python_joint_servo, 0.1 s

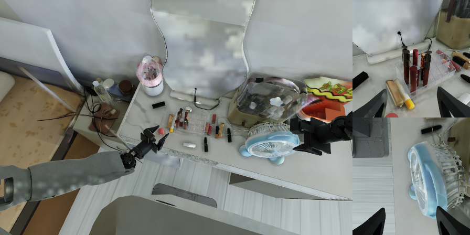R joints -12 -67 33 115 9 -33 72, 426 -300 326, 1 23 -97, 100 -1 1, 59. L joints -3 56 -60 -96 36 -31 -21, 389 207 147, 87 -44 -21, -45 -89 0, 59. Torso joints -67. Base. Head 15 66. Camera 142 72 931, 39 10 -92, 26 -96 0
right.servo_j([-0.209, -1.173, 0.572, 2.005, 0.150, -0.572, 1.257])
right.gripper.move(0.059)
left.servo_j([-0.055, 0.969, -1.043, -1.667, 0.623, -0.549, -0.361])
left.gripper.move(0.059)
torso.move(-0.067)
base.move(0.000, 0.000, 0.000)
head.move(0.266, 1.152)

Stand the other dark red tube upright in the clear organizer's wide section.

finish()
